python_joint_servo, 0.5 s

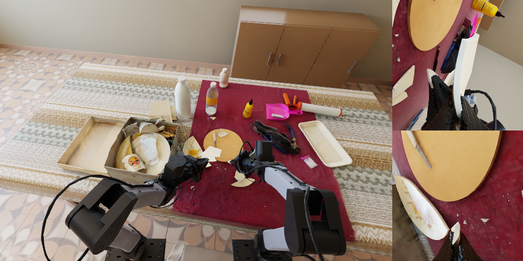R joints -1 83 38 -9 -31 54, 336 -151 71, 52 49 -70, -49 -50 -71, 5. L joints -34 86 26 42 13 -108, 311 -27 123, 64 -71 -30, 48 5 88, 7. Camera -90 16 820, 63 0 -78, 1 -100 1
right.servo_j([-0.014, 1.447, 0.671, -0.160, -0.532, 0.940])
right.gripper.move(0.005)
left.servo_j([-0.590, 1.498, 0.447, 0.737, 0.219, -1.887])
left.gripper.move(0.007)

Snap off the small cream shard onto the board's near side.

right.servo_j([-0.003, 1.723, 0.824, 0.003, -0.653, 0.794])
right.gripper.move(0.000)
left.servo_j([-0.573, 1.489, 0.465, 0.646, 0.290, -1.899])
left.gripper.move(0.000)
